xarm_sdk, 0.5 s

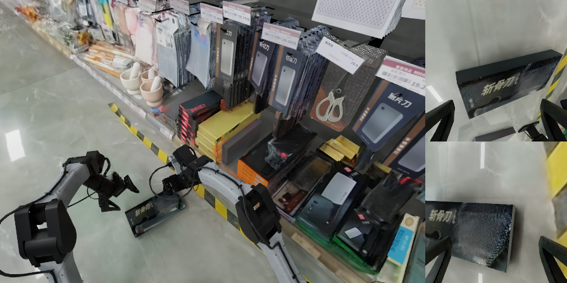R 425 73 91, 20 52 -83, 53 -77 -35, 98. L 384 262 95, -1 -46 -89, 48 -78 40, 96. Camera -77 -56 886, 68 -4 -73, -8 -100 -2
right.set_servo_cartesian([425.2, 72.8, 91.0, -156.9, -25.4, 24.3])
right.set_gripper_position(850)
left.set_servo_cartesian([383.9, 262.4, 94.6, 155.6, 13.2, 25.5])
left.set_gripper_position(827)

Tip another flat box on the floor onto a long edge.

right.set_servo_cartesian([431.7, 87.2, 86.5, -154.4, -26.0, 23.4])
left.set_servo_cartesian([362.3, 261.1, 93.5, 156.4, 21.9, 28.4])
left.set_gripper_position(831)
